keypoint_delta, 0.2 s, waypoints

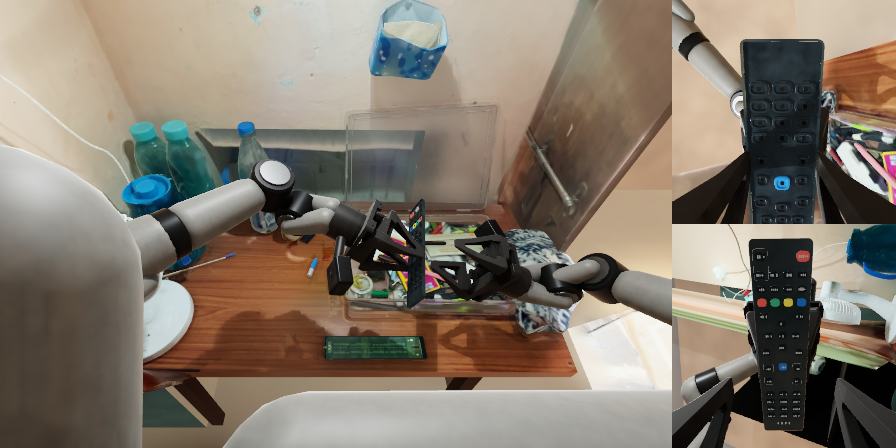R 186 426 342, -93 -34 15, -32 94 11, 65. L 114 403 320, 89 34 -31, -32 94 12, 41. Base. Camera 619, 0 72 70, 100 0 0

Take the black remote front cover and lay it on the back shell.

R500500501502495500499503501 L503504497514460493487537504 B500500500
